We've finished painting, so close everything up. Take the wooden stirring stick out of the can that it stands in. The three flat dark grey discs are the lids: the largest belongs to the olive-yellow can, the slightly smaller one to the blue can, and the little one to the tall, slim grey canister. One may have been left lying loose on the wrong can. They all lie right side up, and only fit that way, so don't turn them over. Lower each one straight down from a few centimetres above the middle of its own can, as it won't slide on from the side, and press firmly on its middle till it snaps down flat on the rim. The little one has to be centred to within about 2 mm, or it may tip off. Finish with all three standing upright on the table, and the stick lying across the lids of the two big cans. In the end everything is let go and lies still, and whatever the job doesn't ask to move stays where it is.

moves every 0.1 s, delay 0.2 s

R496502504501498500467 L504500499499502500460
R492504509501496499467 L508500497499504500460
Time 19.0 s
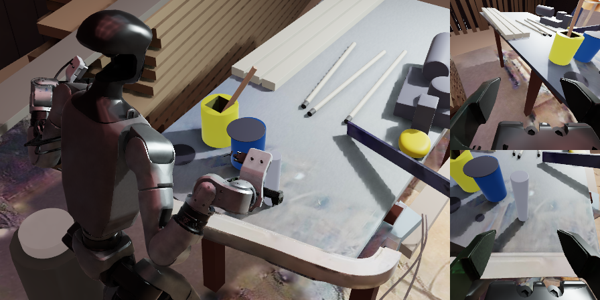C540 R519703457533558574590505456082e473698413 L420706555590525536538492408082e388713499

R489504513502494499479 L511499496498505500469
R488504514502494498500 L512499496499506500488e490492500
R488504514502494498500e490499497 L513499496499506501500e487490500
R488505514502493498500e489497495 L514498495499507500500
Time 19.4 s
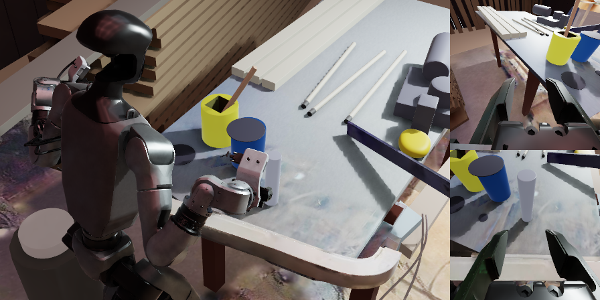C540 R516705459531557576591505459049e471700414 L422707554591526532535491407040e388712499

R486504515502492499500 L514497495499506499500
R489502514502493499500 L511498495499505499500
R488504513502494499500 L511498495498505499500
R488505513502494499500 L512498496498506500500e493494505
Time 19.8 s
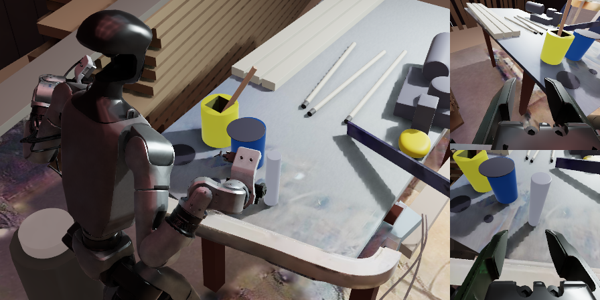C540 R513706464527554580594504465049e468700414 L426706553593527525529490405038e384710500

R487505514502493499500e492498498 L513498495499506500500e492493506
R487505514501493499500e493496496 L513499495498506500500
R486505515502493500500 L513498496499506499500
R486504515503493499500 L512498495499506500500
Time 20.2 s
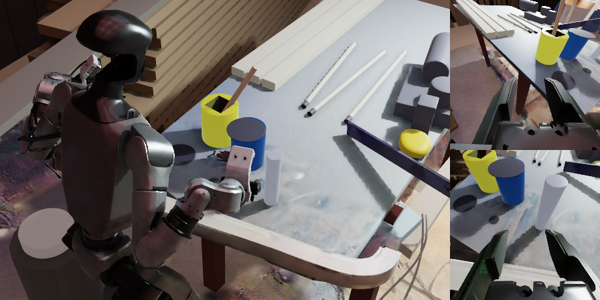C540 R510708468524552582596503471049e466701414 L430706552594528519524488404038e383709502

R486505514502493499500 L512499495498506500500
R488504512501494499500 L511499495498505500500
R489505512500494499500 L511498495498506500500
R488506512500493499500e498494495 L512499495498506500500
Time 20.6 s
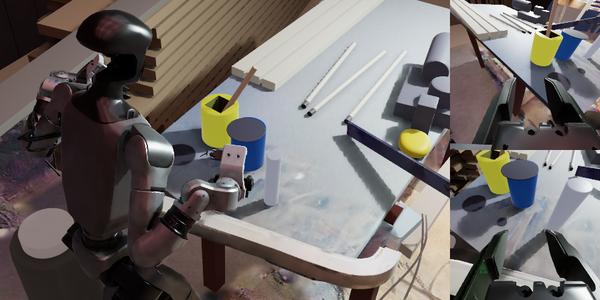C540 R506709473518550585598503478049e464701414 L434706551595528513517486402038e383708505

R488507513500493499500e499493494 L513498495498506500500
R487506514500492499500 L513499495498506500500
R487506515501492500500 L513499494498507500500
R487506514500492499500 L513499494498507500500
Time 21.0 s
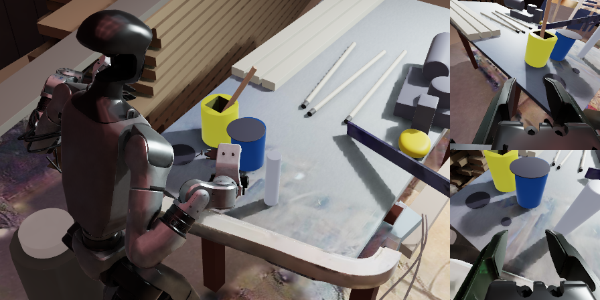C540 R503711476513550585599501484049e464700413 L438706550596528506511484402038e383708508

R488506513500493499500 L512499495498506500500
R489506513499492498500 L513499495498506500500
R489507513497492498500e513493496 L515499495497507500500e500495513
R490507513496491498500e517491495 L516499494497508500500e501495515
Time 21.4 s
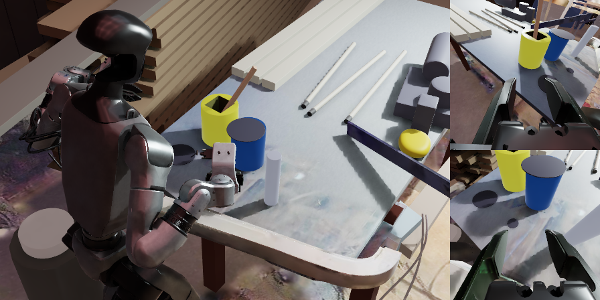C540 R499714480506551586600502492049e465700413 L442705548596529498504483402038e384708512

R489508513496491499500 L517499494497508500500
R489507514498491500500 L517498494497508499500
R491506509498494500500 L512500495497506500500
R494507507496495500500 L512500495497506500500
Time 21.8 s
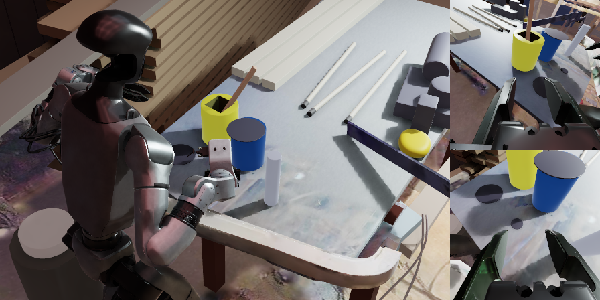C540 R497717484500554584600498502049e470698412 L447705546595529489495480402038e385707516

R495507506495495499500 L513499495498506501500
R495508508494493499500e522492502 L516498495498507501500
R495509507494494499500e522490502 L516499494497508501500
R494508507494493500500 L516499494497508500500
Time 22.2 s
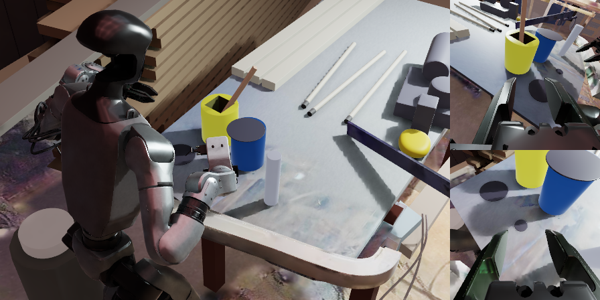C540 R495719487495558581600497508049e475698413 L452705545594529481488478403038e387707521

R494505506496495501500 L511500496497506500500
R495506504495496501500 L511500496497506500500
R496507504495496500500 L513499496498506500500
R497507504494495500500 L515498495498507500500
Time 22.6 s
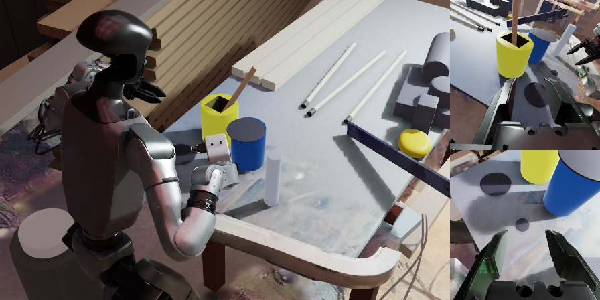C540 R494722489490564576599496516049e483695415 L457705543592529472479474406038e391706526

R497506503494495500500 L513498495498507500500
R498506502494496500500e516491506 L512499495498506501500
R497506502495496500500e515490505 L511498496498506500500
R498505503496497500500 L509498497498505500500
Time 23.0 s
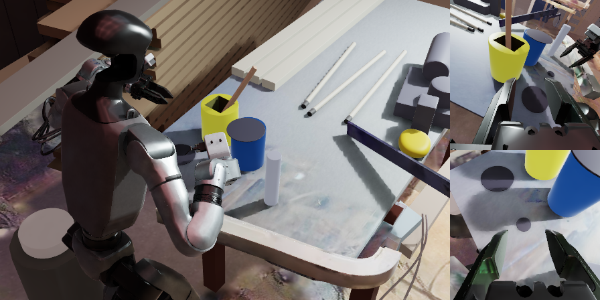C540 R494723490488568572598496521049e487695417 L462705542589529465473472408038e394706529

R497504505496496500500 L505498498
R498505504494495499500 L503498499
R498507503493495499500 L501497500
R498507502493496499500 L501496501
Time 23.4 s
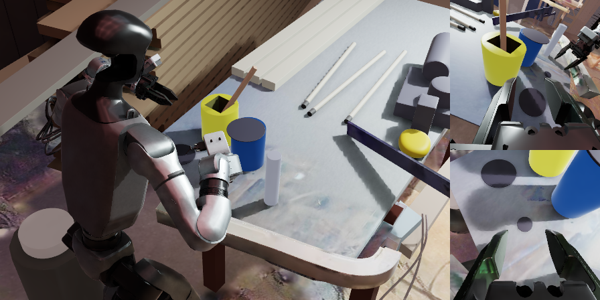C540 R494725492485573567596496526049e492692420 L464705540587528460468470410038e396705531

R499506502494496500500 L501496501
R499505501495496499500e512492508 L501496501
R499505500496497500500e509491506 L501496501
R498503502496497500500 L501496501
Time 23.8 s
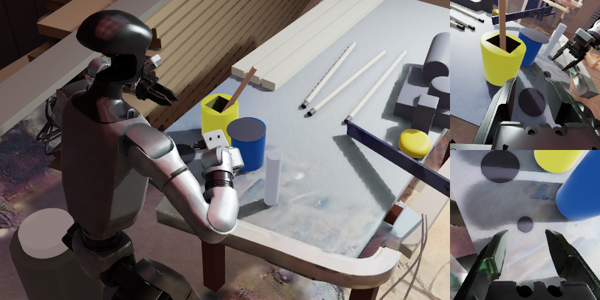C540 R494727493483578561595497531049e497691424 L464706540587529460468469410038e396705531

R499502504497497500500 L501496501
R500503503496497499500 L501497501
R500504501496497499500 L500498501
R500503502496497499500
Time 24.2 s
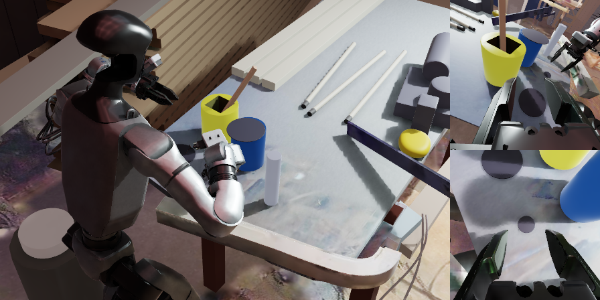C540 R493729494481580557594498534049e499690427 L465705540587528460468470410038e397705531

R501503502496497498500
R502503502496497498500
R501503502496497499500
R501503503496497499500
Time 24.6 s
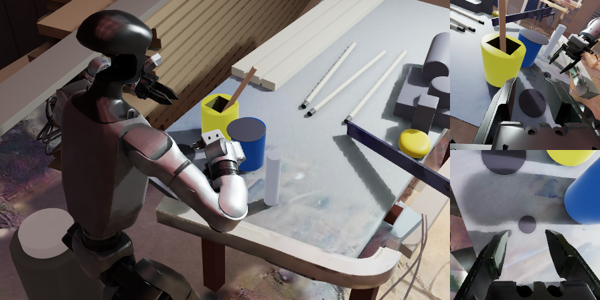C540 R493730494480583552593499537049e501689430 L465705541587528460468470410038e397705532

R501501503497498499500
R501500502
R501499502
R501498503
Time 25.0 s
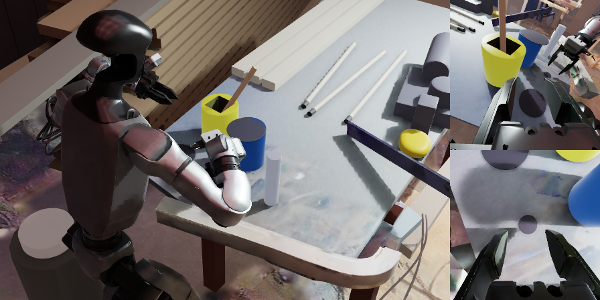C540 R493731494478585548592501540049e503689432 L465705541587528460468470410038e397705532

R502497503
R502497503
R502496503
R502496503
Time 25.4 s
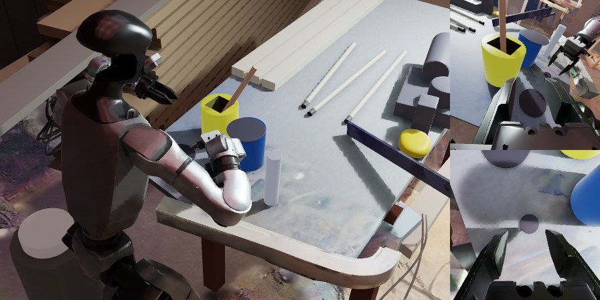C540 R493732494478586547592501540049e503689433 L465705541587528460468470410038e397705532

R502496503
R502496503
R502496503
R502497502
R501497502
R502497502
R501500504502500498500
R501504506503500498500
R500506506503500498500
R500507505
R501506505
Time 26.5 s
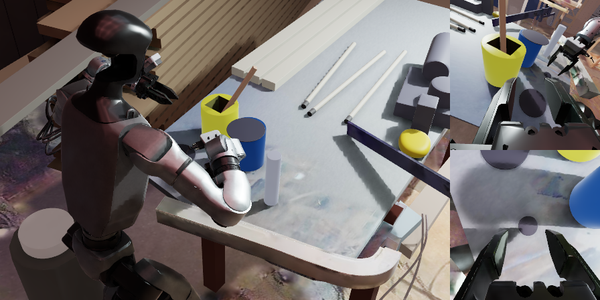C540 R492733495479585548591500540049e503690433 L465705541587528460468470410038e397705532

R501505504502500499500
R501505503
R500504502
R500504502500500500500
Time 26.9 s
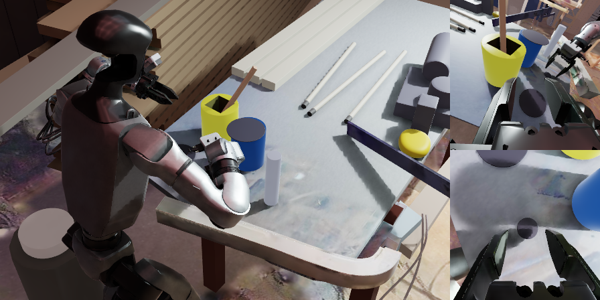C540 R492735496480585549592499540049e502691433 L465705541587528460468470410038e397705532

R500504502
R500504501
R501503501
R500502502
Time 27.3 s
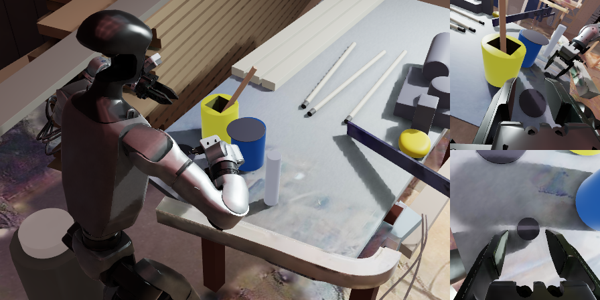C540 R492737496479585549592499540049e502692433 L465705541587528460468470410038e397705532

R500503501
R500503501
R500503500500500500500
R500504499
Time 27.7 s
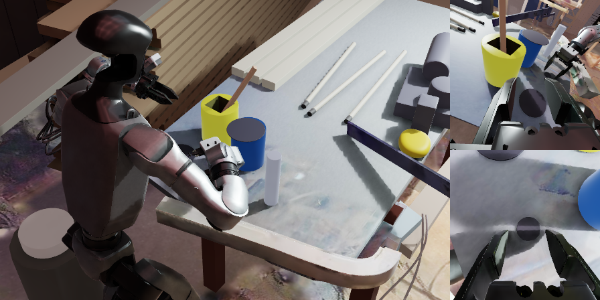C540 R492738496479584549591499540049e502692433 L465705541587528460468470410038e397705532

R500506498
R500507497498501500500
R500508496497501500500
R500507495497502501500
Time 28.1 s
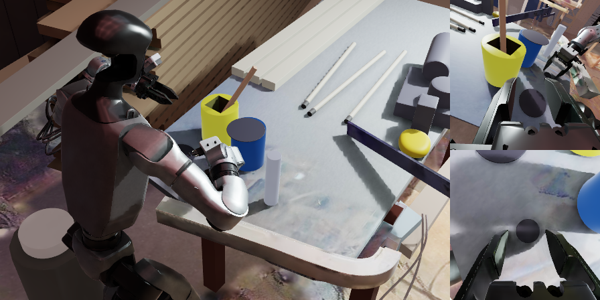C540 R492738497479584550591498541049e501692433 L465705541587528460468470410038e397705532

R500506496497502501500
R500506496497502501500
R499507495497502501500
R500506495497502501500
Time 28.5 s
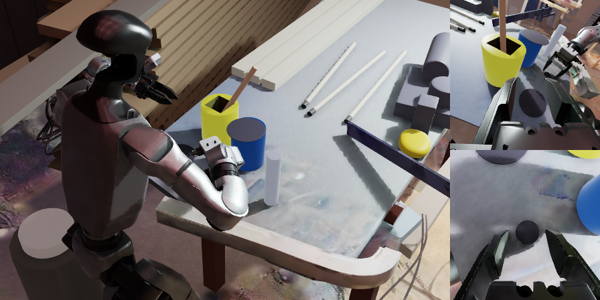C540 R492738497479584550591498542049e502692433 L465705541587528460468470410038e397705532

R500506495
R499507495497502501500
R499507495497502501500
R500506495497502500500
R500506495497502500500
R500506495497502500500
R501507495497502500500
R501507495497502500500
R500507495497502500495
R500506495497501500495
R501506495497502500492
R501506495497502500492
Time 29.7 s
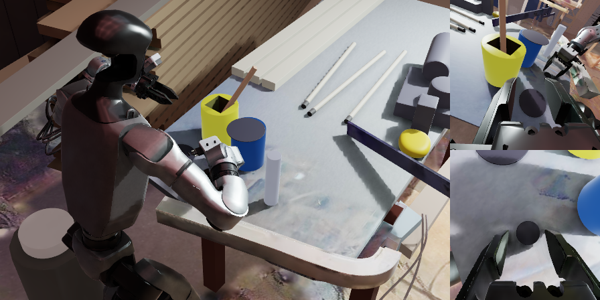C540 R492738497478584550591498542046e502692433 L465705541587528460468470410038e397705532

R502506495498502500492
R503506495498503500492
R504506495498503499492
R505506495497503499492
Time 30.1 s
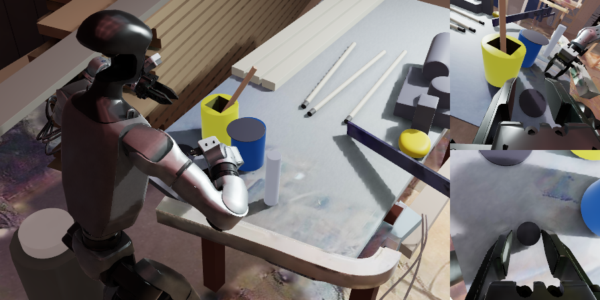C540 R491738497476583550590499543035e501692433 L465705541587528460468470410038e397705532

R505506495497503499492
R505506495497503499495
R505506495497503499495
R505506495497503499506
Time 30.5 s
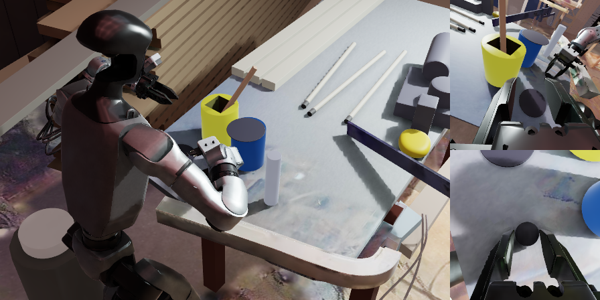C540 R490738497476583550590499543032e501692433 L465705541587528460468470410038e397705532

R505506495497503499500
R505500495497503499500
R505494495498503499500
R505489495498503500500
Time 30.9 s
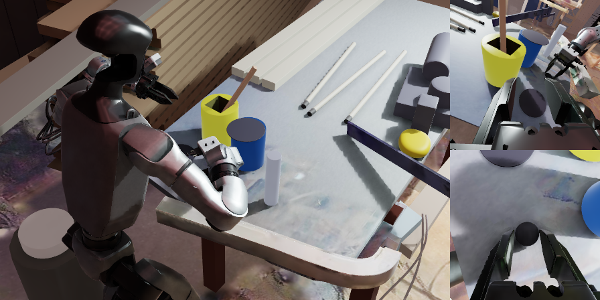C540 R490738497476583551590499543032e501692433 L465705541587528460468470410038e397705532

R502484497
R500481501502500501500
R500480501503499501500
R501479501503498500500
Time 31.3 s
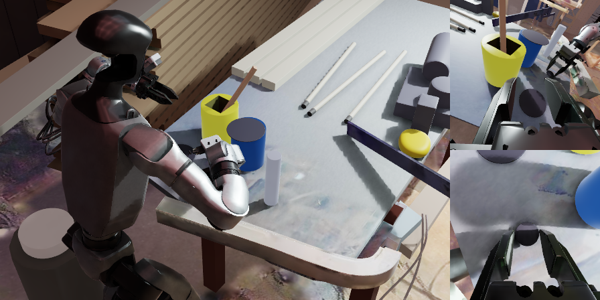C540 R492735496479584549592500540032e502691432 L465705541587528460468470410038e397705532

R500479500502497500500
R500480500501496500500
R500480500502496500500
R500480500502497500500
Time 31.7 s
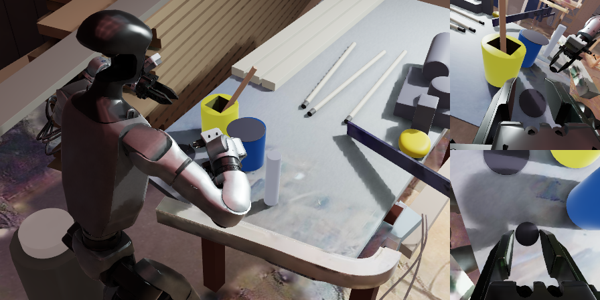C540 R492729495477583550591500542032e503688432 L465705541587528460468470410038e397705532

R500480500502497500500
R501479500501496500500
R501480499501496500500
R501480499502496501500
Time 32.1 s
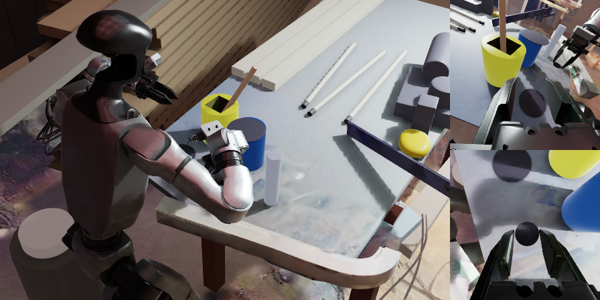C540 R492723495474583550589500546032e504685432 L465705541587528460468470410038e397705532

R501480500502497501500
R501479501502497500500
R501480500502497500500
R502481499501497500500e502483498
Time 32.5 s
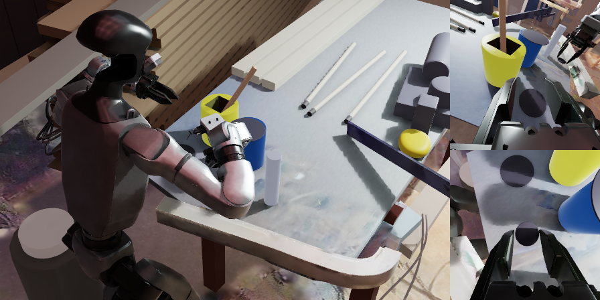C540 R492717494471582550587500549032e505681431 L465705541587528460468470410038e397705532

R501484500501497500500e502485498
R502483500
R501484498
R505481497502500500500
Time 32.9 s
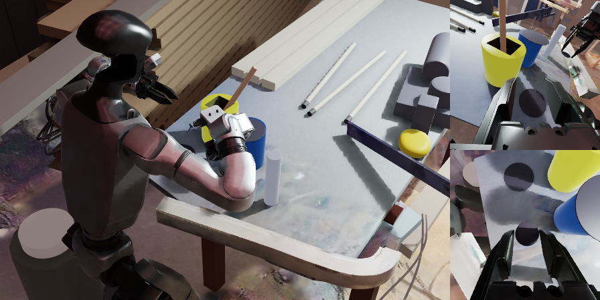C540 R492712494469582548585500553032e506676431 L465705541587528460468470410038e397705532

R505480497
R505480498502499500500
R505480498
R506480498
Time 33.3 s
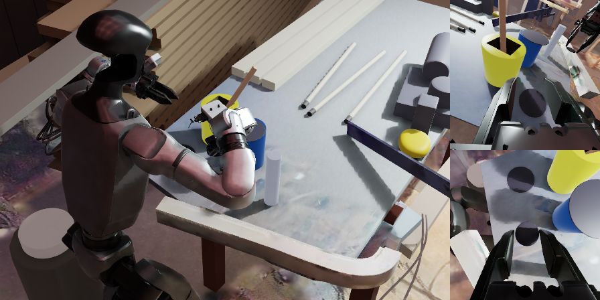C540 R494706492469582549584500554032e506673430 L465705541587528460468470410038e397705532

R505484499
R507486498502502500500
R509486496502504500500
R512485494501505500500
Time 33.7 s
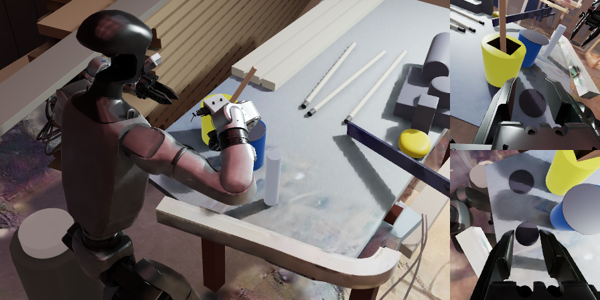C540 R495702491468582548584500554032e505670429 L465705541587528460468470410038e397705532

R512484494502505500500
R512485494501506500500
R513485494502506499500
R512485495502505499500
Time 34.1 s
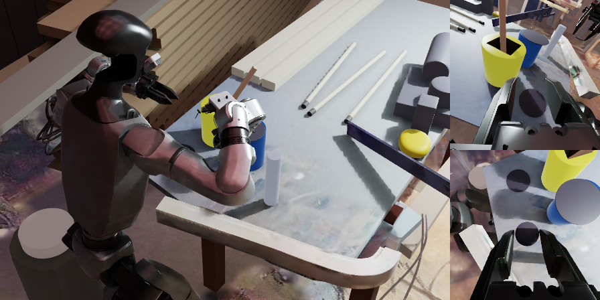C540 R498698488470581550587502549032e504668426 L465705541587528460468470410038e397705532

R513488494501507499500
R515489494501508498500
R517491492500510498500
R518491492501510498500
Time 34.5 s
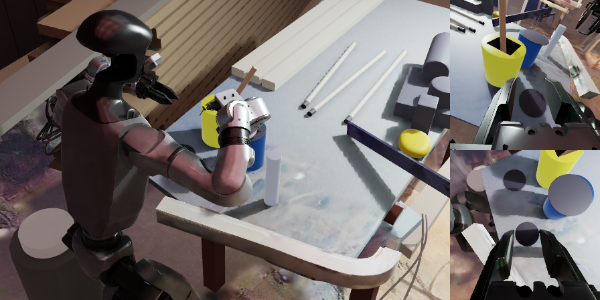C540 R501696486473581551590502544032e502667424 L465705541587528460468470410038e397705532

R516491493501509498500
R516492493501509498500e494494493
R517493492501510498500e494494493
R517492492501510498500
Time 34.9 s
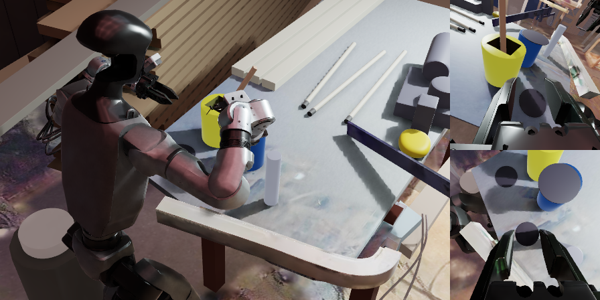C540 R506694483479582553594502535032e501667422 L465705541587528460468470410038e397705532

R517490494502510497500
R514492495501508498500
R513494494501508498500
R513495494501508499500
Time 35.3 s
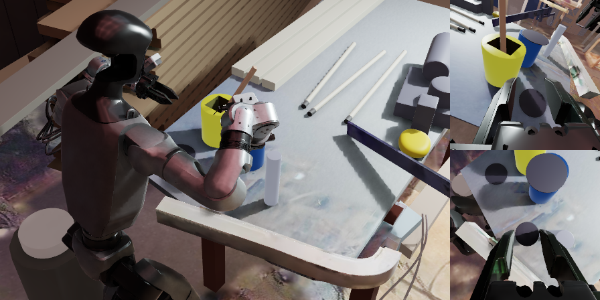C540 R511693479486583554597501523032e499665420 L465705541587528460468470410038e397705532

R514495493501509499500
R513495494501508499500
R512495494500507499500e496493497
R511495495500507499500e496492497
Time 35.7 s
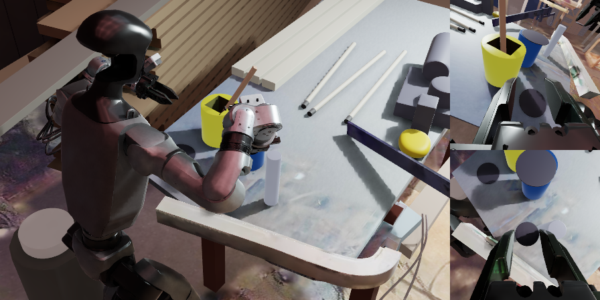C540 R514693477491583555599501515032e499665420 L465705541587528460468470410038e397705532

R509494497501505498500
R508493499503504498500
R508494498501504499500
R508495497501505499500
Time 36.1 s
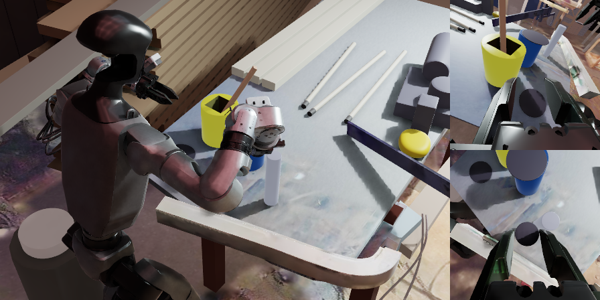C540 R517693475494584554600501509032e498664419 L465705541587528460468470410038e397705532

R508496497500505499500
R507497497501504499500
R507497497501504499500
R507496497501504499500e497494498
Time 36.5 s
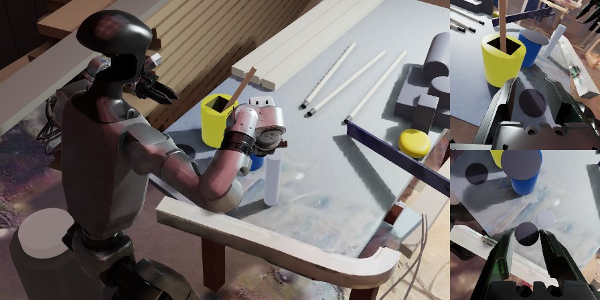C540 R519692474497584555600500505032e497664419 L465705541587528460468470410038e397705532

R506496497500504499500e497493498
R505494499501503499500
R506492501502502498500
R506495499501503499500
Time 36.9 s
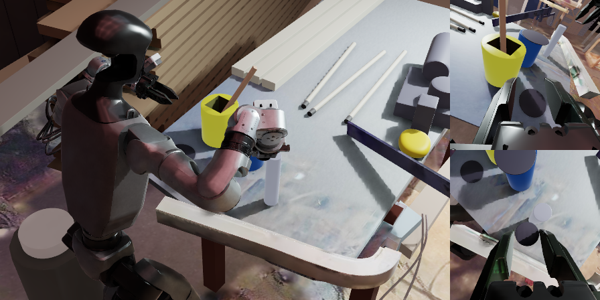C540 R520692473499584554600501501032e497663418 L465705541587528460468470410038e397705532

R506496498501503499500
R506496498501503499500
R507496498501504498500
R506496498501503499500
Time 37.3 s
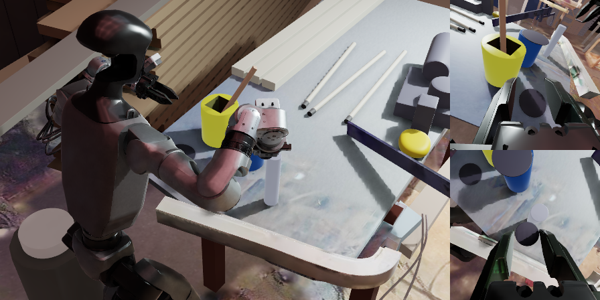C540 R521692472500584554600500499032e497663418 L465705541587528460468470410038e397705532

R504497498
R503497499
R502497500
R502497500
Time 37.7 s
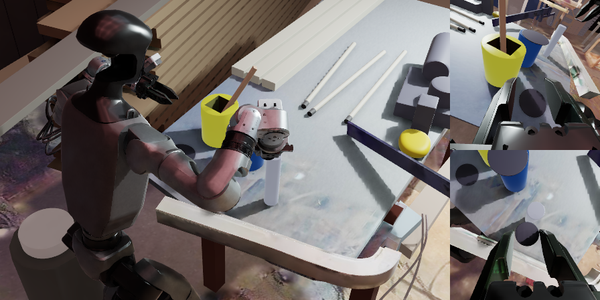C540 R522692472502584554600500496032e496663418 L465705541587528460468470410038e397705532

R502497500
R502497500
R502497500
R502497500
R502497500
R502498500
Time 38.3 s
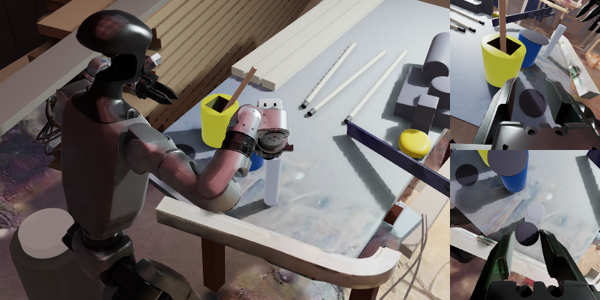C540 R522691472502584555600500496032e496663418 L465705541587528460468470410038e397705532

hold
hold
hold
R502501505
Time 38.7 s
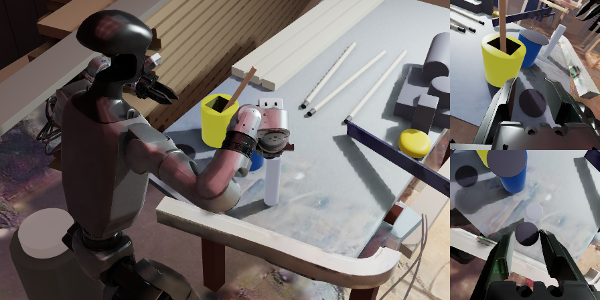C540 R523691472503583555600500496032e496663418 L465705541587528460468470410038e397705532

R503501509
R503502511
R502503510
R502503508
R501502508
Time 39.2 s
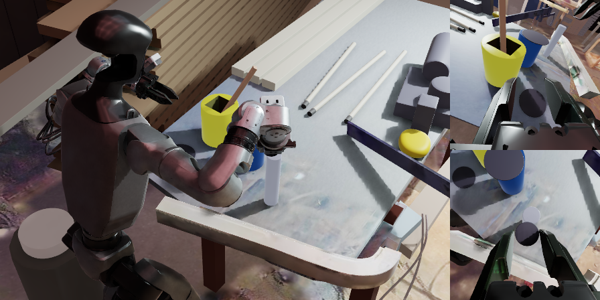C540 R524691474504584555600498496032e497661419 L465705541587528460468470410038e397705532

R502501508
R501501508
R501501507500500500500
R501500507
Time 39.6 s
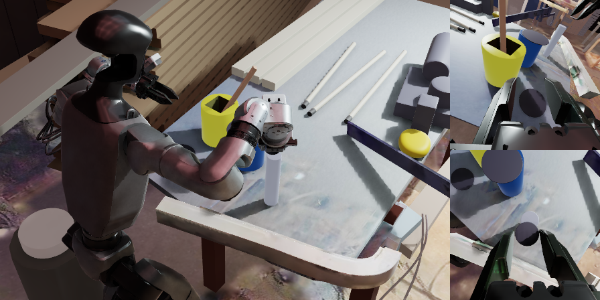C540 R525692477503584554600499496032e498657421 L465705541587528460468470410038e397705532

R501499506
R501499506
R501499506
R501499505
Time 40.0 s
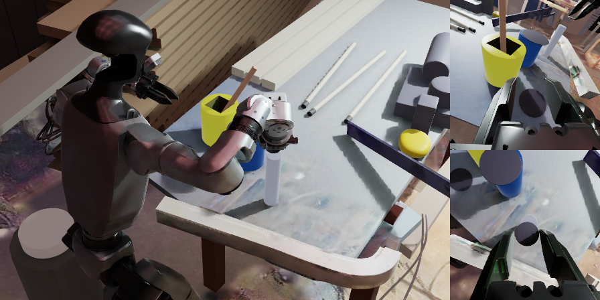C540 R526692478504584553600498496032e498655422 L465705541587528460468470410038e397705532

R501500504
R501501504
R501501505
R501500505
